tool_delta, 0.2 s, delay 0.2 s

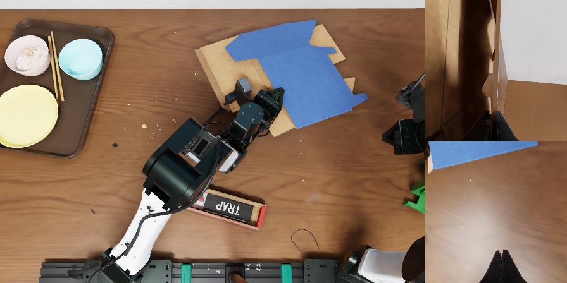R 369 724 261, -34 90 26, 94 30 19, 0. L 171 837 429, 61 19 77, 15 -98 12, 3. Camera 908, -1 94 33, 100 1 0

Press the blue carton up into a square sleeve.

R518510487520508500500 L531612424515486470497
